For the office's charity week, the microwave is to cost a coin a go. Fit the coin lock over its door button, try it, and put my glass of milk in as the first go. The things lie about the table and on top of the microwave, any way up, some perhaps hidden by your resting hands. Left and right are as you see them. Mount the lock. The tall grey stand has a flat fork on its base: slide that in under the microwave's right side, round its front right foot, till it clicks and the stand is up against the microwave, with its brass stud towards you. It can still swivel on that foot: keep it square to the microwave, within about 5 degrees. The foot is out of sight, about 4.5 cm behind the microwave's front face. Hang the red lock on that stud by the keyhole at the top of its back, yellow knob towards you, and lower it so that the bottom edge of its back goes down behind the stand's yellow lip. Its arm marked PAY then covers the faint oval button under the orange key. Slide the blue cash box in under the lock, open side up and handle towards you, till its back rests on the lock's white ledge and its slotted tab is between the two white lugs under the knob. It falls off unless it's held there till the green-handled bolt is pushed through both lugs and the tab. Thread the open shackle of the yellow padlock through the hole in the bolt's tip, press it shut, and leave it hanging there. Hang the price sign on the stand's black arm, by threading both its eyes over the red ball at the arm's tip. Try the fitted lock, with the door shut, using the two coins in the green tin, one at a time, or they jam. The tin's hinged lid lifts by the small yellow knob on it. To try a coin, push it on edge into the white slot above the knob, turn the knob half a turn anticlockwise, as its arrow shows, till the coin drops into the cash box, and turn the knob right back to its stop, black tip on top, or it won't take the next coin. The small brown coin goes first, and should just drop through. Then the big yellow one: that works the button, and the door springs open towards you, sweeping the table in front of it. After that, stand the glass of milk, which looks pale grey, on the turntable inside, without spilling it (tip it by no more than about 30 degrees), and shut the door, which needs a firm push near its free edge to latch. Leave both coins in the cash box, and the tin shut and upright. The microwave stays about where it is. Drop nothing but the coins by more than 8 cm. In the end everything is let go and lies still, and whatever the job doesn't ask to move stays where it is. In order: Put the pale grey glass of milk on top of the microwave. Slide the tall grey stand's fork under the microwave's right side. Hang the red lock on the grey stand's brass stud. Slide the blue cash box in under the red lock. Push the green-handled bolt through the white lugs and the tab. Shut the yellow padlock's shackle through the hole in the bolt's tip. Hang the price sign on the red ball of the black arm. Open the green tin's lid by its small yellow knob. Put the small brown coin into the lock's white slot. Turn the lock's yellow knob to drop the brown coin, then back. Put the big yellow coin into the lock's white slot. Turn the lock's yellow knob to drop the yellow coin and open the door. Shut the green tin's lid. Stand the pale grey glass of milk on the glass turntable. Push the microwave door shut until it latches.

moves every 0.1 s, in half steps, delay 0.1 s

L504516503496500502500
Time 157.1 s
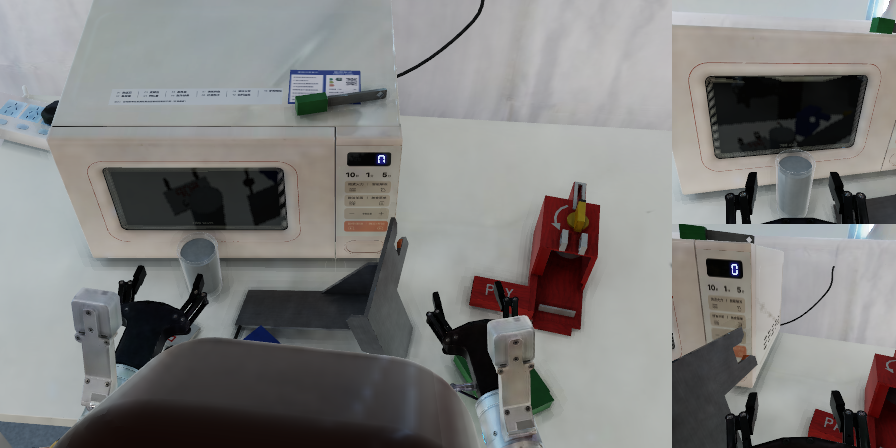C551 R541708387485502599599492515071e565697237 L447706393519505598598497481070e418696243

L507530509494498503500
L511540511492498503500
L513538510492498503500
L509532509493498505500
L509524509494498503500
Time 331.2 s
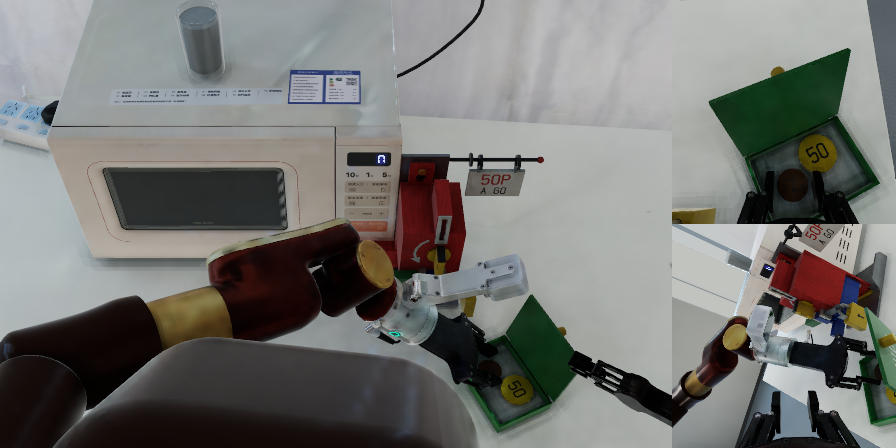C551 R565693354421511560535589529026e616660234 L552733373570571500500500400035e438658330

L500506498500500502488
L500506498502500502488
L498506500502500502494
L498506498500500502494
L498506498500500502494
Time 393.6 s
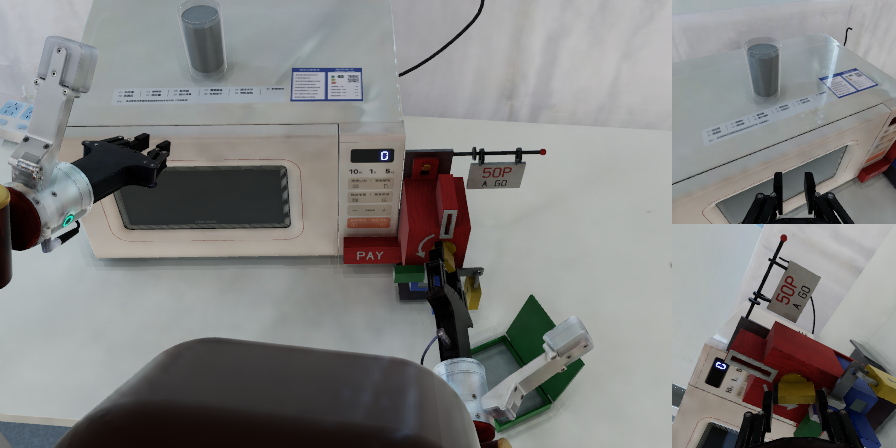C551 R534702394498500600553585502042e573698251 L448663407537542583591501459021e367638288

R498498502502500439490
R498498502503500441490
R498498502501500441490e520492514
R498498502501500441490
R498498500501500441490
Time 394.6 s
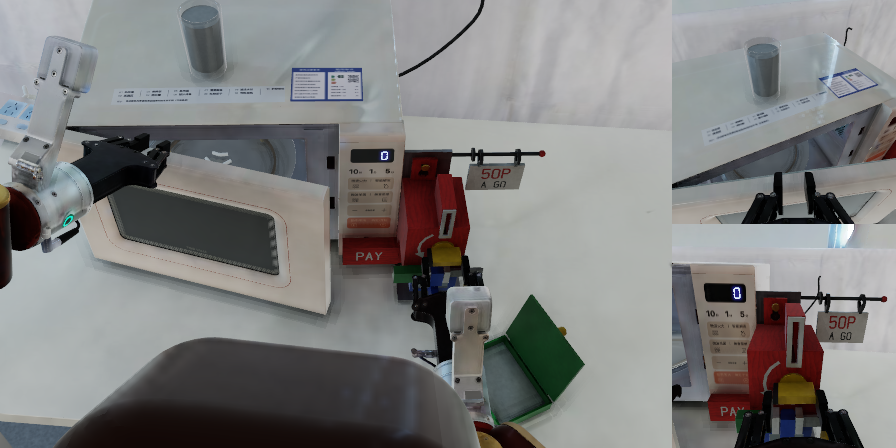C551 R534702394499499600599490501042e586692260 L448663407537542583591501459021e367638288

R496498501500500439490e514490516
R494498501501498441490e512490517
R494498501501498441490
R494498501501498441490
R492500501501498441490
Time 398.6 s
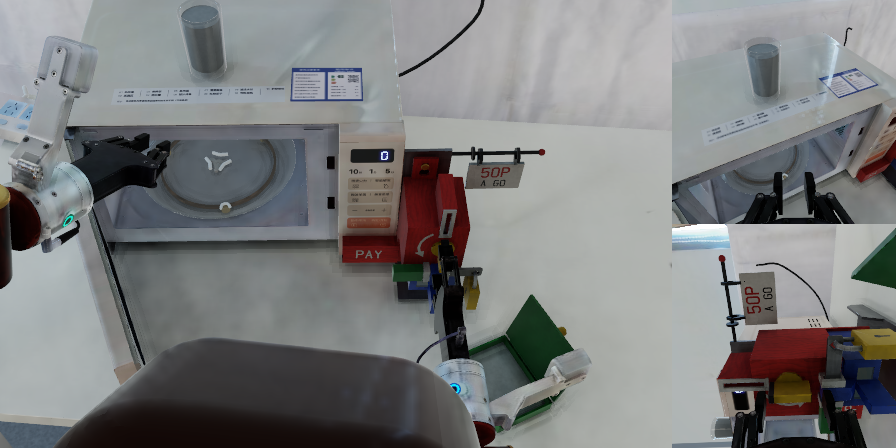C551 R533703394497500600498600500055e559700246 L448663407537542583591501459021e367638288

R502494502
R504494501
R504494501
R504494501
R504494501
R504494501
R502494502
R502496502
R502496502
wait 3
R505498475 L494510501494494501494
R506498449498498500500 L486518500486488504494
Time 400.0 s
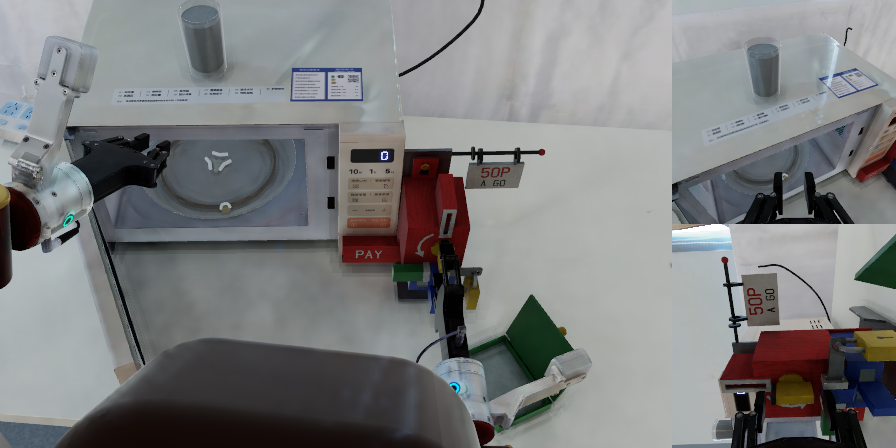C551 R534702394498499600498600501056e560699245 L448663407536543583592500460020e367638289

R532500450492494503486 L484522498484484504490
R558498464487490506486 L482518500484482504491
R571490475486492504490e565482470 L484522498484484504493
R570488479486492504482 L482518500484484504495
R570488481487490506483 L480522499484482504500
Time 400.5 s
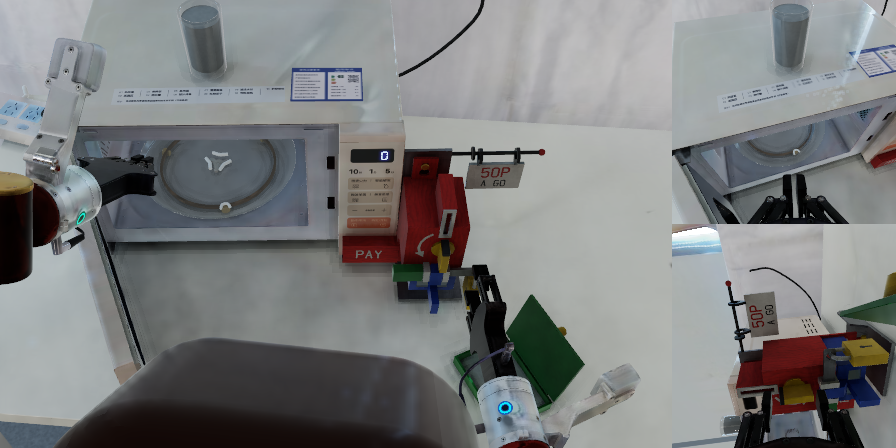C551 R544700385491507599493599492041e570696236 L444670406522556580597499474002e370640293

R574488482486490504488 L482520500484482502500
R574490482486490504500 L484520498484484502500
R574490482487488506500 L484518500486486504500
R576492482487488506500 L486518500486488504500
R578500478487486506500 L485514496490492503500
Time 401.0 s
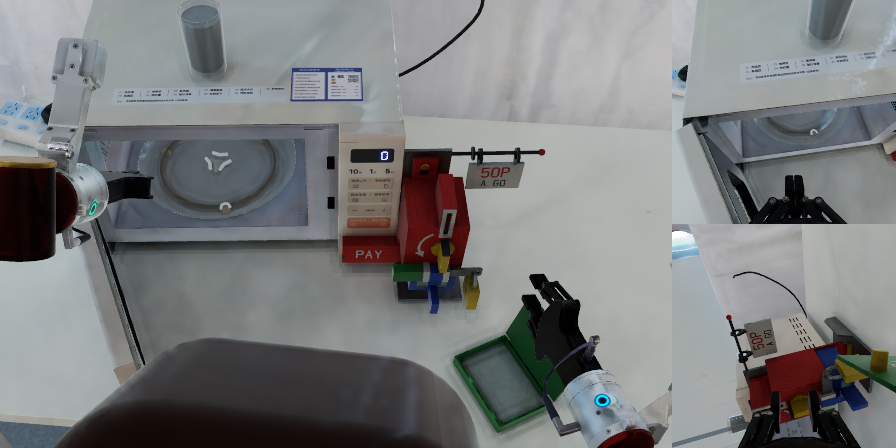C551 R561697381479518596487597479027e584690232 L439676406509567573599499488000e373641299

R576508476487482508500 L485508492494494501500
R570514479487484506500e514492502 L485506490496496501500
R564524478489480507500e505500509 L486502488
R561526476492476515500 L486502484
R543550474497474510500 L484502482
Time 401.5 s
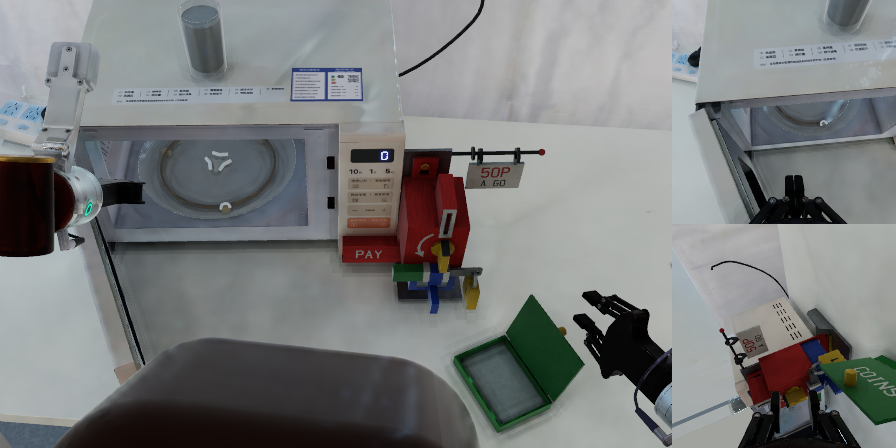C551 R575700375458525587484593466027e591686233 L436677404505570571600500492000e372641298

R513560478505472507500e498512534 L486500482
R500548486501482506500e493510525 L491500489
R495540493502488504500 L489502489
R482540488506482503500 L484500486
R489534491502490504500 L480498484
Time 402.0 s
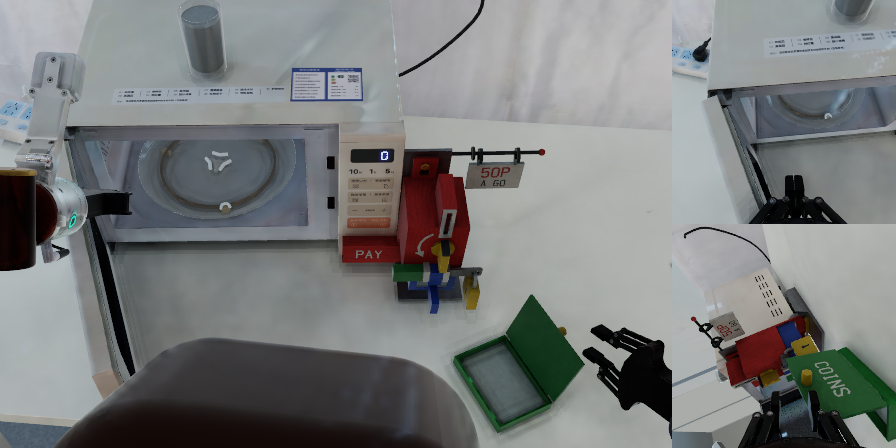C551 R577711370441520578487593466027e592688239 L432678400506570571600500492000e370639294

R498512500 L482500486
Re518488496 L482500486
Re524484495 L480500486
R499506494 L480498488
R498506496 L482498488
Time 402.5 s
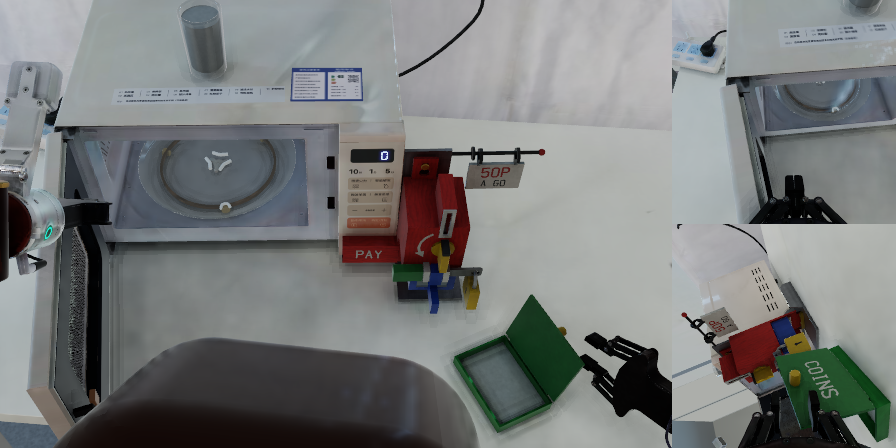C551 R577713369439519577487593466027e593687240 L428678397506571571600500492000e367637289

R498504498 L497496494
L508496499
L516494502
Re514490496 L516494502
Re516488496 L516494502
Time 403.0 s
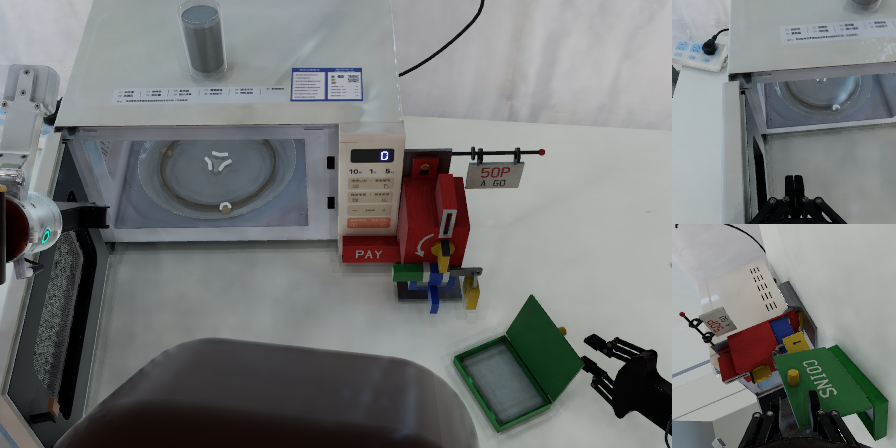C551 R576714369439519577487593466027e594687240 L428678396505571571600500492000e367636288

R499504496 L516494502
L512494500
L508496499
hold
hold
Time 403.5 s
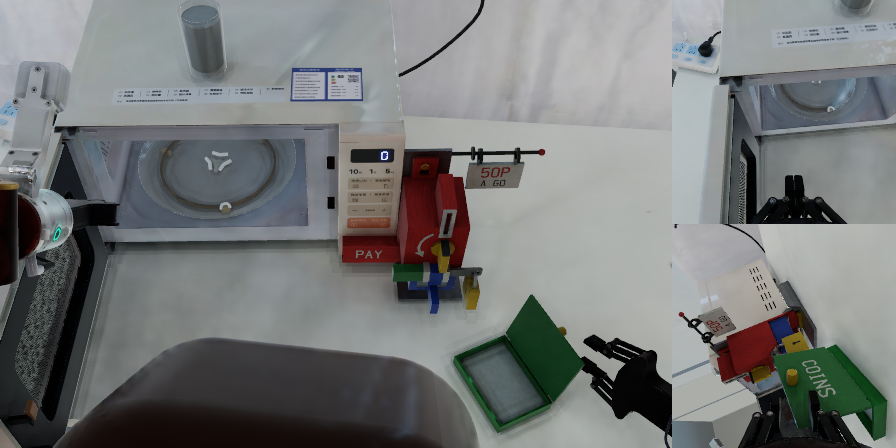C551 R576714369438519576487593466027e596685240 L431677396505570571600500492000e368637290

hold
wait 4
R490504513
R479506527
R472506534
R474506534
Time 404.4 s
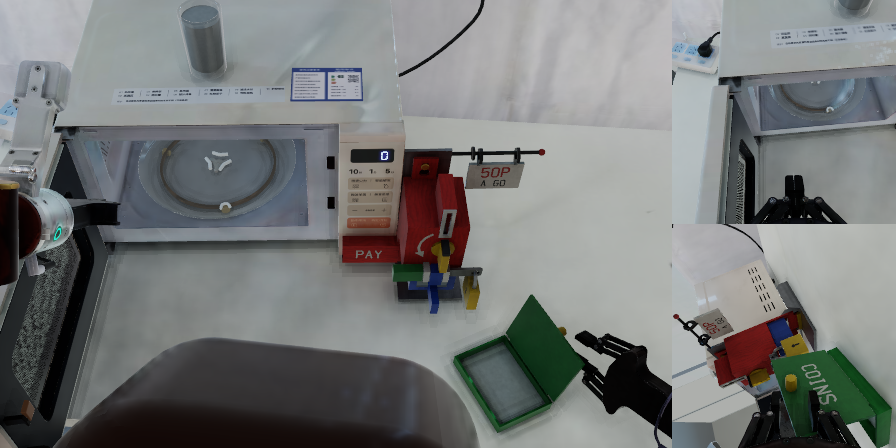C551 R574715371439520576487593466027e595686241 L431677396506570571600500492000e368637290

R477504529
R481502527
R490502515500498498494
R497500506500498498494
R500500502500500500488
